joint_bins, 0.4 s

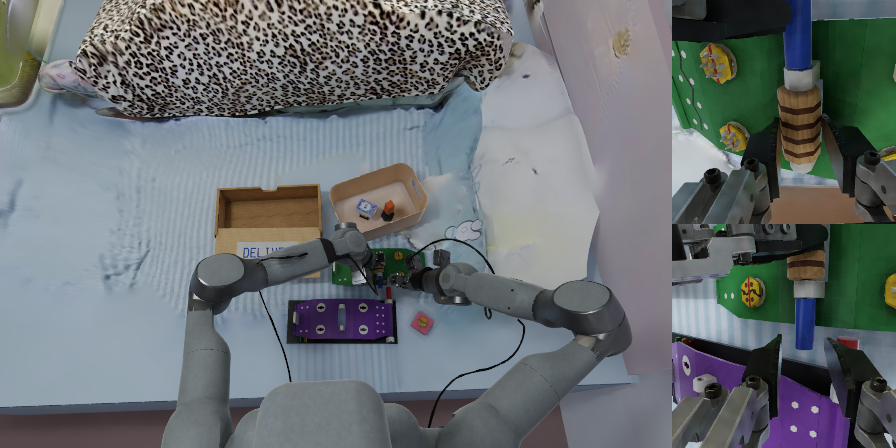R joints 32 37 -113 95 138 -14 -4, 448 -174 72, 21 52 -83, -1 -84 -54, 31. L joints -12 -86 79 -64 25 -17 40, 518 -158 51, 17 -35 -92, 0 94 -35, 26. Camera 55 -22 1418, 40 -1 -91, -3 -100 -1

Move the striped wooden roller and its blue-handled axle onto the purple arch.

122 134 130 124 130 131 127 77 128 128 128 128 128 128 128 0
